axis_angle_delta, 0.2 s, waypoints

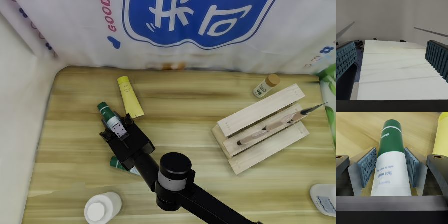R 634 104 21, 69 45 -56, 54 -84 0, 37. L 296 500 473, 27 2 -96, 96 0 27, 84. Camera 427 -28 665, 32 -8 -94, -11 -99 5

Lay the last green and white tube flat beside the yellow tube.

right position: 0.0 0.2 0.1; rotation: -0.20 -0.87 -0.45 0.3; gripper: 3.2
left position: 0.0 0.0 0.0
